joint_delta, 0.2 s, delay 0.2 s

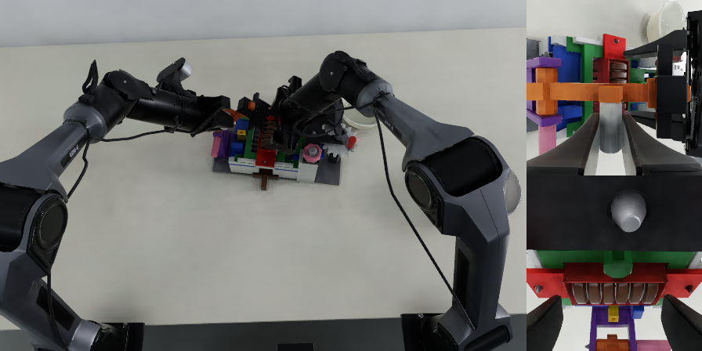R joints 25 124 -93 35 53 103, 400 -14 105, 6 51 -86, -99 13 1, 73. L joints -11 105 -72 -55 49 23, 385 82 161, 20 -66 -73, -11 -75 65, 15. Camera -17 -1 830, 40 1 -92, -2 -100 -2

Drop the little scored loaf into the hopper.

R487465487464552467493 L500500500500500500485
